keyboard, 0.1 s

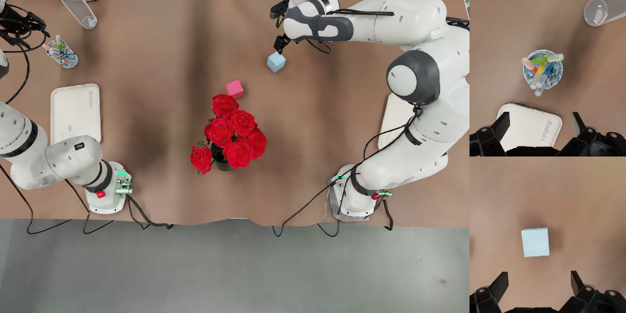R 230 969 704, 0 100 -1, 82 1 57, 88. L -790 914 690, 15 99 0, 86 -13 49, 89. Camera 1122, 0 97 23, 100 0 0

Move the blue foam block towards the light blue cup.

R> a3 f4 s1 q1 L> a2 f2
